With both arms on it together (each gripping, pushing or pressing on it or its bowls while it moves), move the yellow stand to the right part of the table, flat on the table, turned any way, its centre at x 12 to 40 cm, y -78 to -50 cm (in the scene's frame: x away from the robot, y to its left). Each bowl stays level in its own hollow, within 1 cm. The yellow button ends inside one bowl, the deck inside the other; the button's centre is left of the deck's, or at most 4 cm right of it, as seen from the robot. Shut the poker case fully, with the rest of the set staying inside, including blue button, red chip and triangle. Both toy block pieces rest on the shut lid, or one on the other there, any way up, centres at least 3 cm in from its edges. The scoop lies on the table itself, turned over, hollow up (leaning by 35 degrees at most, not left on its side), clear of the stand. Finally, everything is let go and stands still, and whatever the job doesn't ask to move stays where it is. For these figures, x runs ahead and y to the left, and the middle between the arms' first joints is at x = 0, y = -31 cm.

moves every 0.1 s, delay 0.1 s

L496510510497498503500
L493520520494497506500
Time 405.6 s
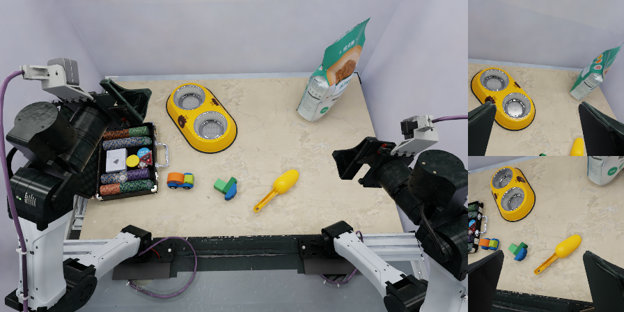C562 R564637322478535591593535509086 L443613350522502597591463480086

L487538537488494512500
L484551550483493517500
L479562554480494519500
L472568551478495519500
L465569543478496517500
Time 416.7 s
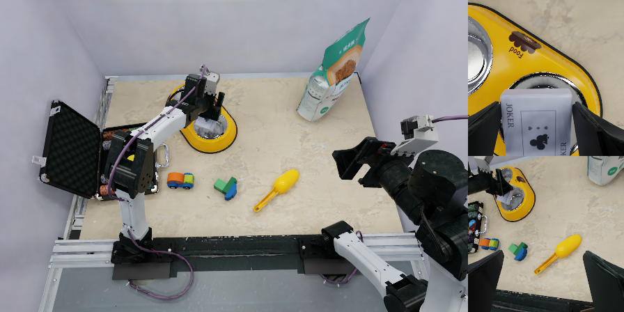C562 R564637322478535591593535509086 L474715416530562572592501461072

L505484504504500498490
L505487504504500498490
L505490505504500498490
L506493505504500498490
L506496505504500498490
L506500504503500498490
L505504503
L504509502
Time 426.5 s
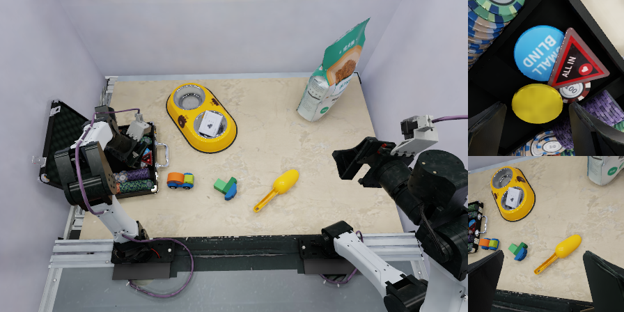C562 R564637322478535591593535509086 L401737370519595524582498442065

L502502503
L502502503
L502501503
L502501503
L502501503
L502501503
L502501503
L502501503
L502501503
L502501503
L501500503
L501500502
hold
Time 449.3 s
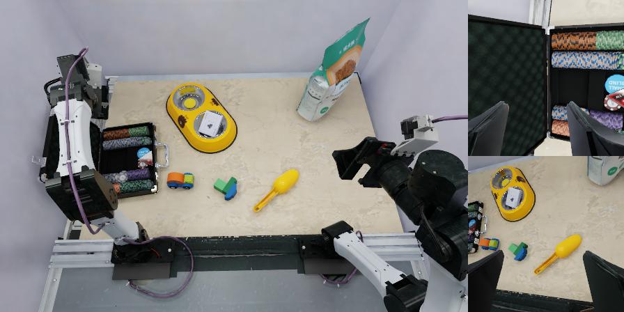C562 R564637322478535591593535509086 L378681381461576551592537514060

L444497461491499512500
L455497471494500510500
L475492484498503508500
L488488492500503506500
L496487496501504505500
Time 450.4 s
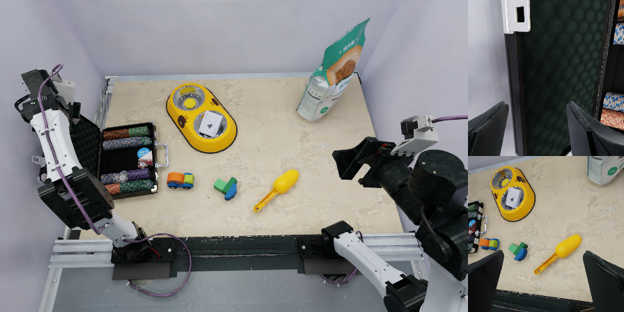C562 R564637322478535591593535509086 L358684369451577542587548514060

L501488494
L501488494
L501488494
L501488494
L501488494
L501489495
L501492495
L501496497
L500500498
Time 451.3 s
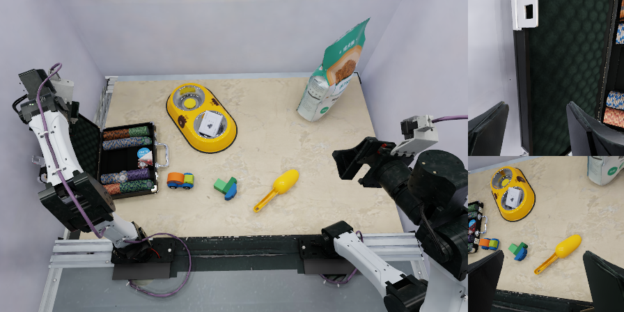C562 R564637322478535591593535509086 L358681368450575543586550514060

hold
hold
hold
hold
hold
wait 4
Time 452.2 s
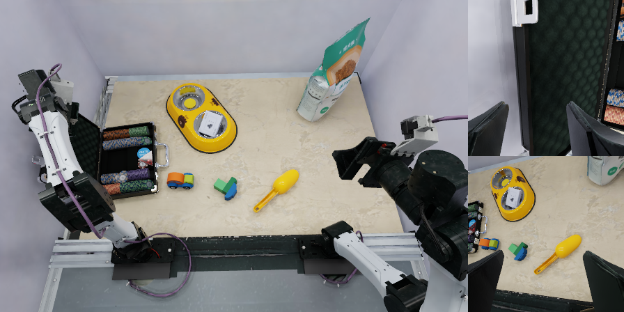C562 R564637322478535591593535509086 L358681367450576543586549513060

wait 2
L493506500501500501509
L486513499500499501509
L482522499501500501506
L483531500
L491537503
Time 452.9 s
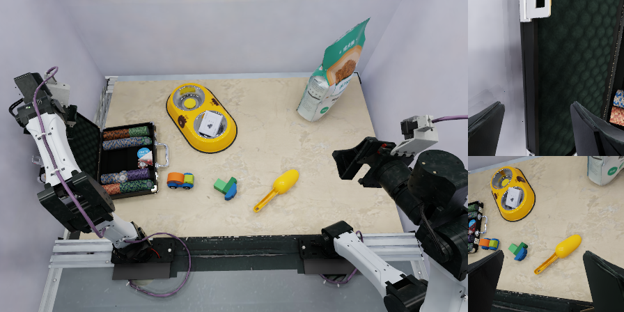C562 R564637322478535591593535509086 L355684365449576541585550514068

L497535506
L514520510503502501500
L528507513504501502500
L544495514504501503500
L559495516504501502500
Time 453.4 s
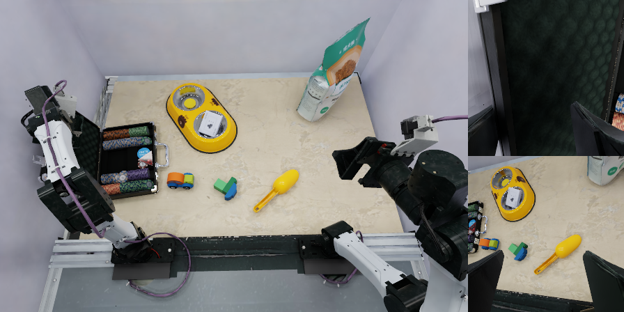C562 R564637322478535591593535509086 L356694365449577539585551512068

L568504514503500503500
L569514509500498503500
L567523504498496507500
L562527503497494510500
L555534500497493513500
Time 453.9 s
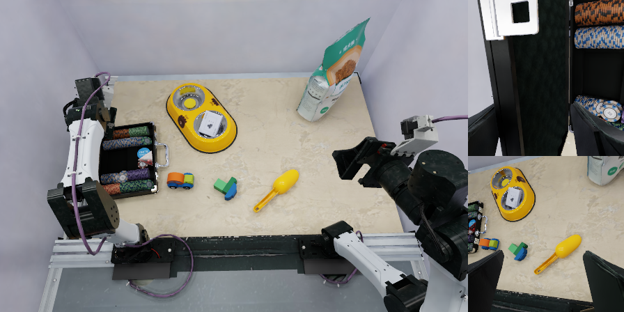C562 R564637322478535591593535509086 L381691374446571546582557508068

L547537499497492516500
L538546498497491518500
L533550500498491520500
L527549500500492519500
L523545501502493519500
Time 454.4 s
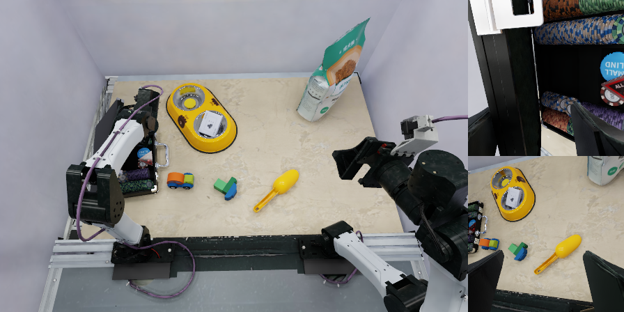C562 R564637322478535591593535509086 L402705376435564541571570503068

L518538500504493516500
L516533500504494515500
L516525499504495511500
L517517499504496509500
L522508500505496507500
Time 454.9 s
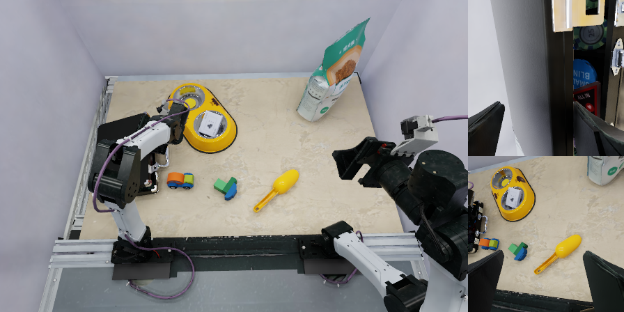C562 R564637322478535591593535509086 L411719377426556538561579503068

L527500501504496506500
L529495502504497506500
L528494499502497506500
L516496494500497506500
L505499491499497507500
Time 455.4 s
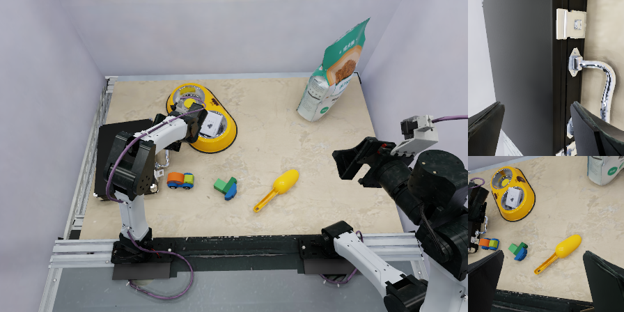C562 R564637322478535591593535509086 L423720381426554541561579508068

L497500490499497507500
L495500492499498507500
L496500494499499507500
L496500495499499507500
L497501496499499507500
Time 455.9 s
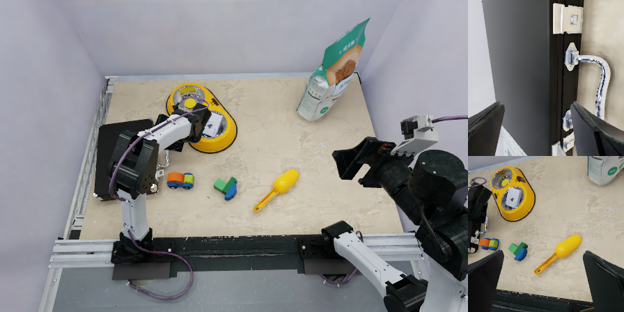C562 R564637322478535591593535509086 L424719380425554539561579508068

L497501496500499506500
L497500496500499506500
L497499496500500506500
L497499496500500506500
L497500496500500506500
L497499496500500506500
L497500496500500506500
L497499496500500506500
L497499496500500506500
L497500496500500506500
L497500496500500506500
L497499496500500506500
L497499496500500506500
L497500496500500506500
L497499496500500506500
L497500496500500506500
L497499496500500506500
L497500496500500506500
L504487497500500506514
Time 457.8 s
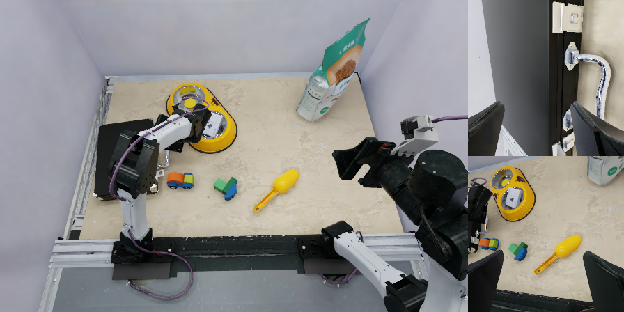C562 R564637322478535591593535509086 L424720380425554538561579508068

L510475497500500506514
L518464493496507503511
L523460486492514501500
L519468474484524497500
L517470469480531492500
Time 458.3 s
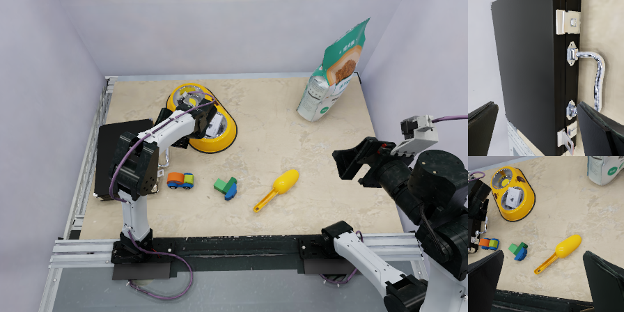C562 R564637322478535591593535509086 L430711380428555543562578503082

L514481466477537489500
L515494468475540488500
L518513472474543488500
L520525475473544487500
L521536474474544486500
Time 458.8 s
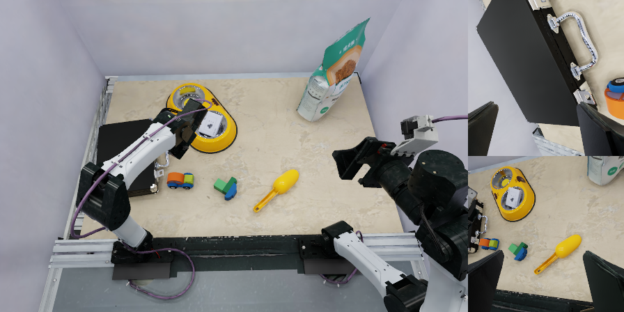C562 R564637322478535591593535509086 L435703370459576551566563460082

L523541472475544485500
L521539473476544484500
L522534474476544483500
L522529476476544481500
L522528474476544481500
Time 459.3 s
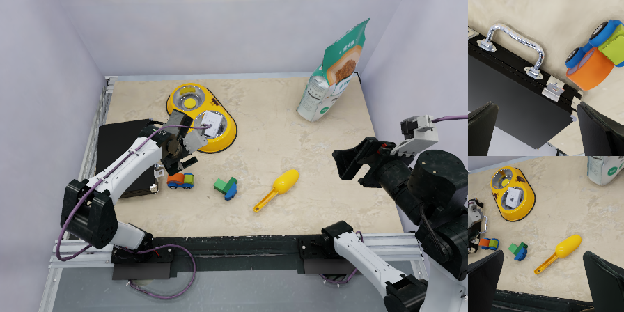C562 R564637322478535591593535509086 L441714361497593537545534418082

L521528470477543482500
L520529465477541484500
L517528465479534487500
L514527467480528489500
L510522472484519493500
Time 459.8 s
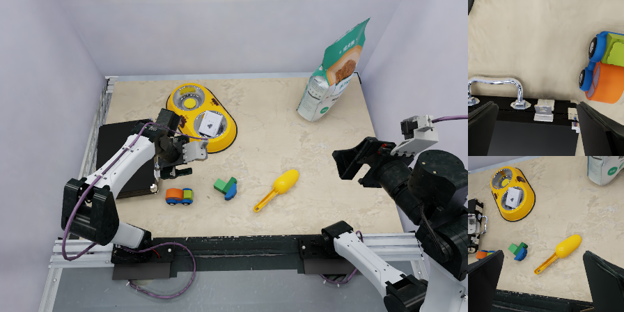C562 R564637322478535591593535509086 L447720357526596514510512401082

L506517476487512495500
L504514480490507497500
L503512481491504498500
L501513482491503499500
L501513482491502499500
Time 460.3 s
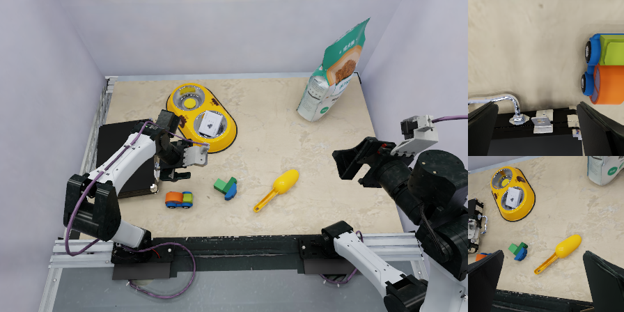C562 R564637322478535591593535509086 L449722355532595506498507400082

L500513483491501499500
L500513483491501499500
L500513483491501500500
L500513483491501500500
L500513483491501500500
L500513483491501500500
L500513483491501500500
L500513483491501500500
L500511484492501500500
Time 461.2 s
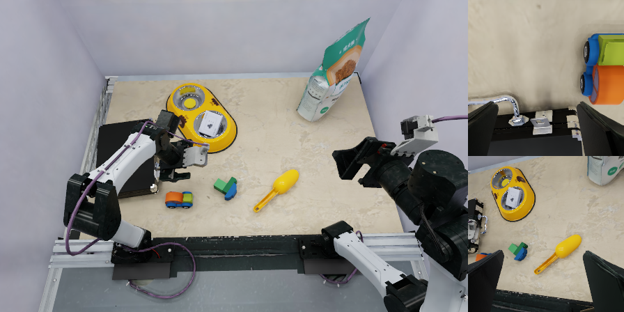C562 R564637322478535591593535509086 L449723354532595504497506400082

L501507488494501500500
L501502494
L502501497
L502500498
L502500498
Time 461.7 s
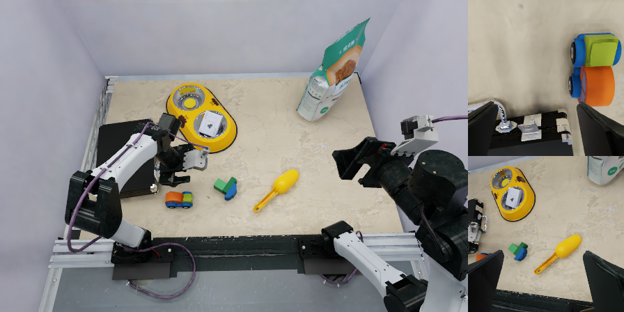C562 R564637322478535591593535509086 L449725351532595499497500400082

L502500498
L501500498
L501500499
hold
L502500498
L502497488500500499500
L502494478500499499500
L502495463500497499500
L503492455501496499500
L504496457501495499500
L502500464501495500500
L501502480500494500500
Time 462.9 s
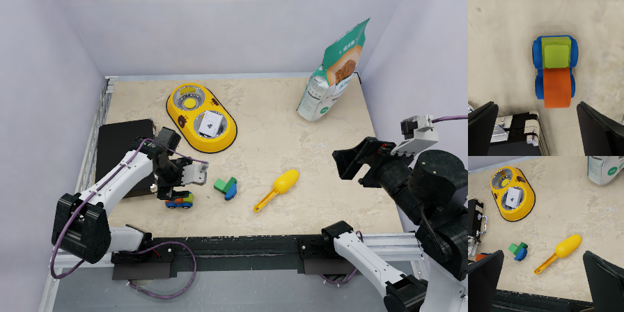C562 R564637322478535591593535509086 L449725337533595498497500400082

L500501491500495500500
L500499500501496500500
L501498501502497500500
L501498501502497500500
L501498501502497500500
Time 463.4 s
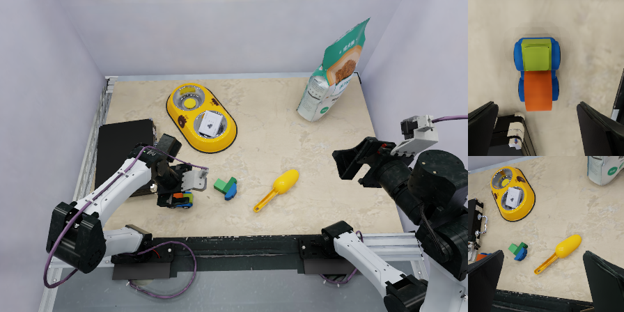C562 R564637322478535591593535509086 L449725333533594498499498400082

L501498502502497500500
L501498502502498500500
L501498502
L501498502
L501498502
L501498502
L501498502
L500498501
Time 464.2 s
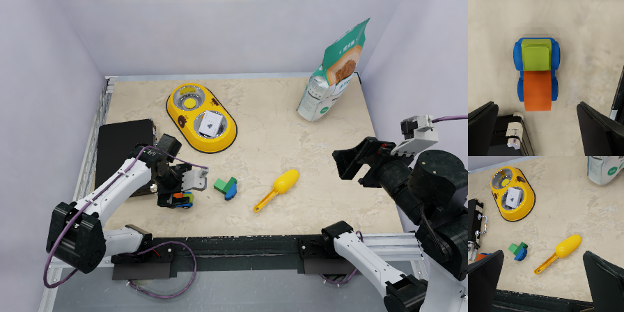C562 R564637322478535591593535509086 L449725333533594498500498400082

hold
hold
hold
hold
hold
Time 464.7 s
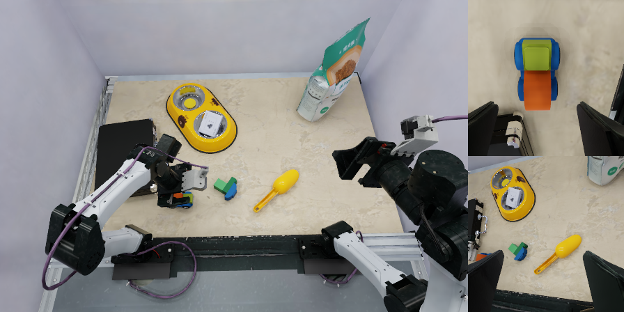C562 R564637322478535591593535509086 L449725333533594499501499400082

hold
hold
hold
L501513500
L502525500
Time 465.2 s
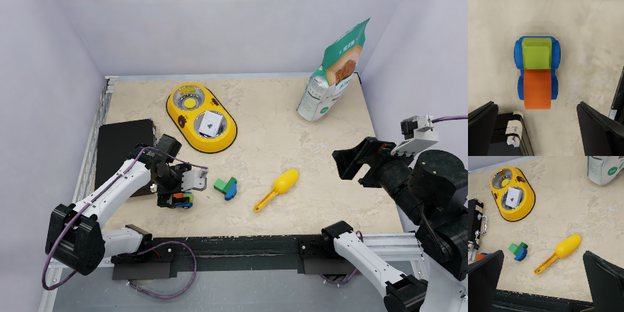C562 R564637322478535591593535509086 L449725333532595499501499400082

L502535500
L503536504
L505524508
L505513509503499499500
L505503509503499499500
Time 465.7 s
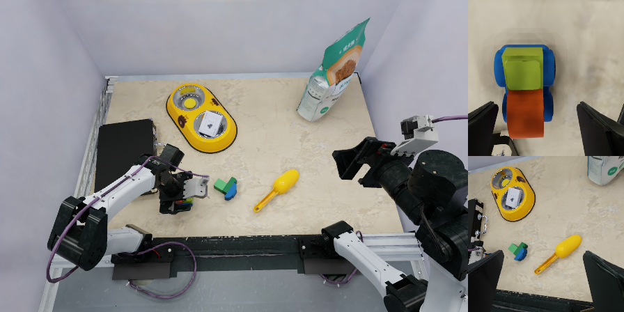C562 R564637322478535591593535509086 L449736331531595497501497400082

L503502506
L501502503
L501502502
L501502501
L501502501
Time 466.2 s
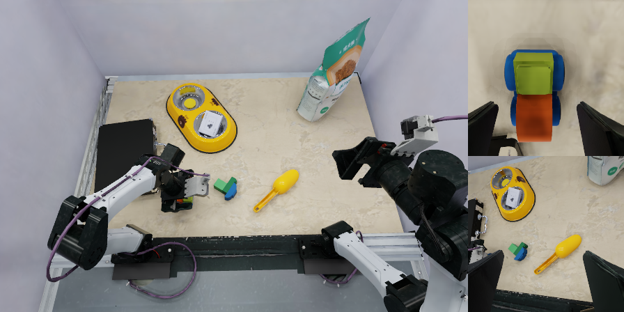C562 R564637322478535591593535509086 L450736333532595500501500400082

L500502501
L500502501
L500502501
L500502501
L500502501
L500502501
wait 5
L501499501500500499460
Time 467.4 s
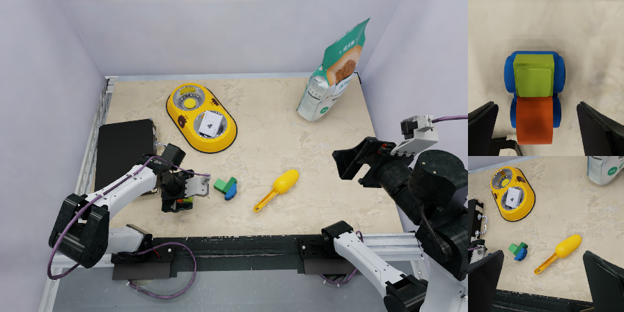C562 R564637322478535591593535509086 L450737333532595500502499400082

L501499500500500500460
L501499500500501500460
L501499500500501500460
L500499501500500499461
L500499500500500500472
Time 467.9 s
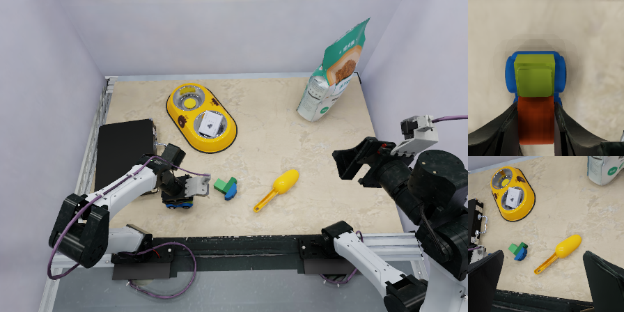C562 R564637322478535591593535509086 L450737333532595500501499400029

L500499500500500500472
L501499500500501500472
L500485500
L500471500
L497448505
L495430509
L484433517501487499490
L472447520499474500490
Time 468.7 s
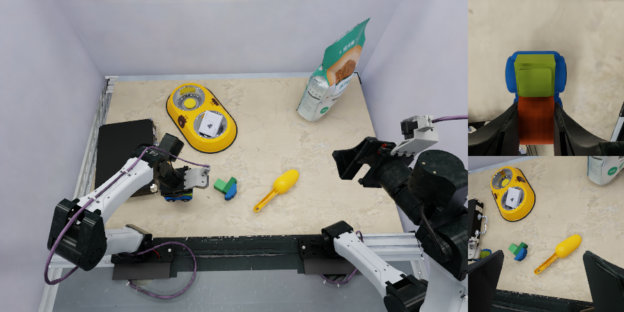C562 R564637322478535591593535509086 L450724337533594503503502400029

L460466526496463500490
L456476532495457500490
L455481541495454500490
L456482546497453500490
L457482549499452500490
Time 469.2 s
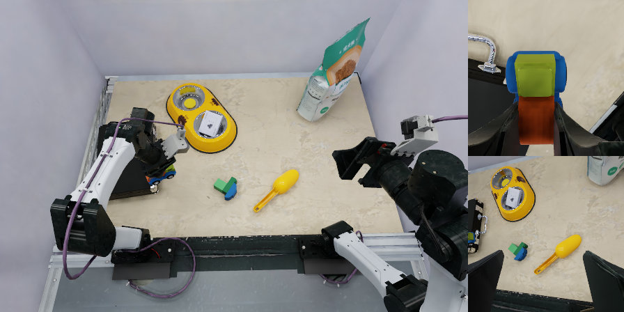C562 R564637322478535591593535509086 L434713351529595515548499413029

L456483550500452500490
L455486551501451500490
L454488554502450501490
L454491555503449501490
L453493557503449502490
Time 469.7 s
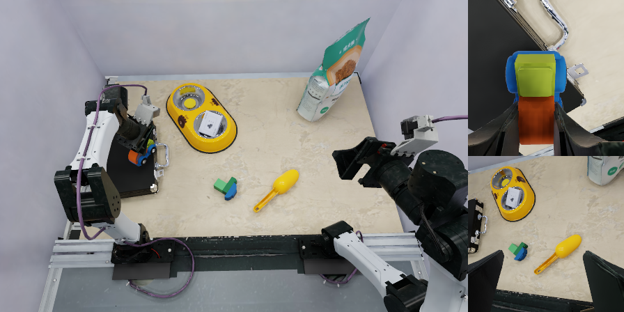C562 R564637322478535591593535509086 L416710368515596525589497454029

L454495555504449502490
L455495552504450502490
L463498542504458502490
L470499533504465502490
L480508521503477501490
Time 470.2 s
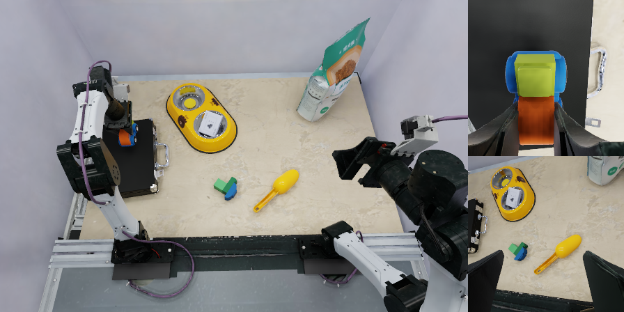C562 R564637322478535591593535509086 L400712386498596528600499508029

L487515514503486501490
L490517510504492502490
L493517508504496502490
L494518505503497502490
L493515507503498502490
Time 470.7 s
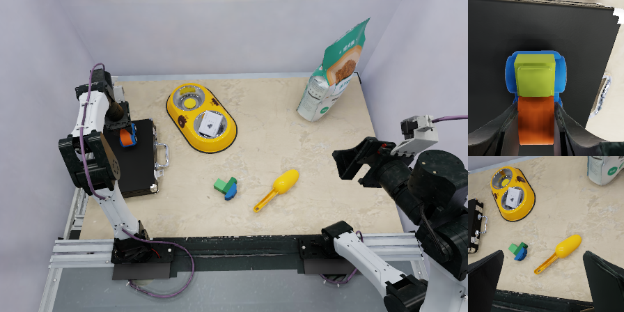C562 R564637322478535591593535509086 L397719388495596528598499522029

L493509507503498502490
L494504506503498502490
L494502505503498502490
L494502503502498502490
L495502502
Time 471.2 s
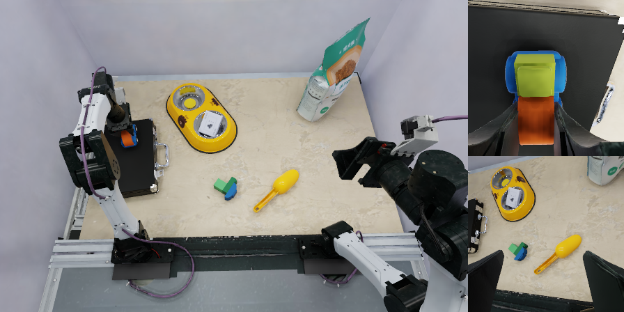C562 R564637322478535591593535509086 L397722389494595529597499522029

L495501501
L495502501
L495502501
L495501501
L496501500
L496501500
L495501500
L496501500
L496501500
L496501500
L496501500
L495501500
L496500500501499501540
L496498500501499501540
L496498500501499501537
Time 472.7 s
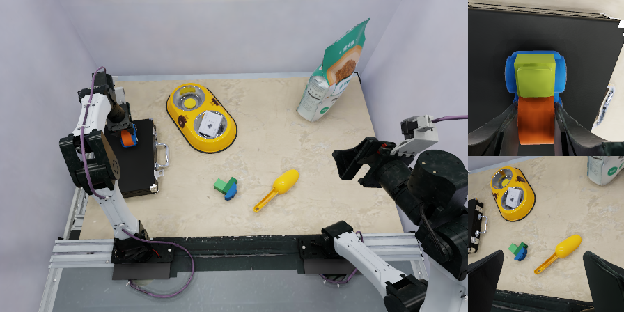C562 R564637322478535591593535509086 L397722390494595530597499523048

L496496501
L496496501
L496496501
L496481500
L496466500
L502443497501502501500
L508424494501506501500
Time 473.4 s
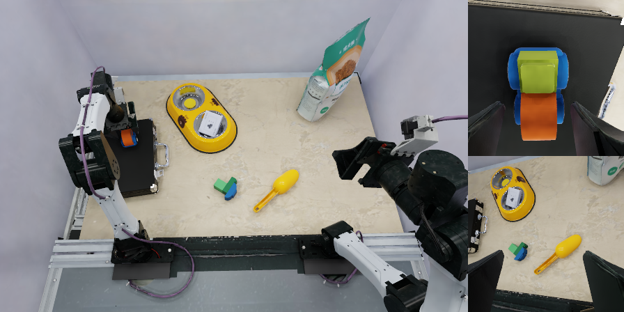C562 R564637322478535591593535509086 L396719390493595530597500523068

L530433480500520500500
L551450464497534500500
L564476454495546500500
L569488456496552499500
L566501459498554499500
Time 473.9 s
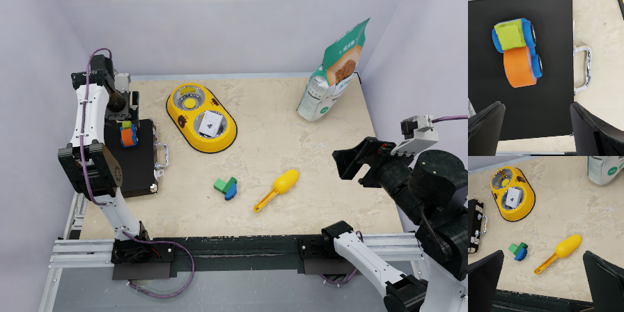C562 R564637322478535591593535509086 L407701385500595532600501498068

L564508462499554499500
L566512464501555499500
L568510469503556498500
L568509471505556497500
L567509471505555496500
